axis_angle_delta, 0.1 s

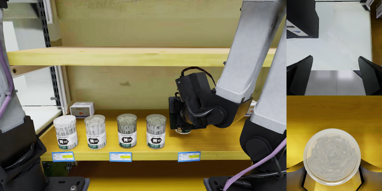R 272 -131 36, 93 -1 -36, 0 -100 3, 56. L 189 505 230, 83 0 -56, 0 -100 0, 87. Camera -247 5 298, 95 0 -30, 0 -100 -1

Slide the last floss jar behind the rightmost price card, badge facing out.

right position: -3.8 -4.0 -0.4; rotation: -0.11 -0.02 -0.99 19.2; gripper: 4.4
